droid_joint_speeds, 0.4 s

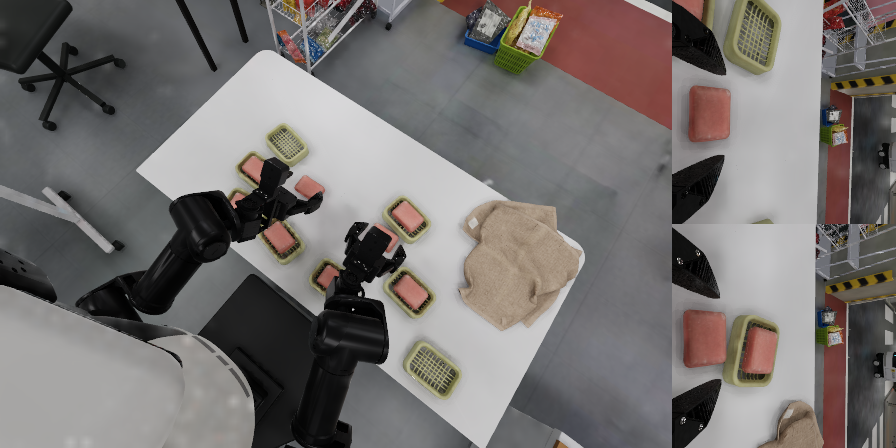R joints 0 -2 20 -119 -20 58 -30, 500 -86 66, 78 3 -62, 5 -100 0, 92. L joints 7 0 -8 -125 13 61 21, 489 166 67, 79 3 -61, 4 -100 0, 92. Camera 263 -115 839, 22 18 -96, 62 -79 -1

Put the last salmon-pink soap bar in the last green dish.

[0.02, -0.03, 0.02, 0.10, 0.01, -0.13, 0.03, 0.00, 0.03, 0.02, -0.01, 0.09, -0.01, -0.12, -0.03, 0.00]
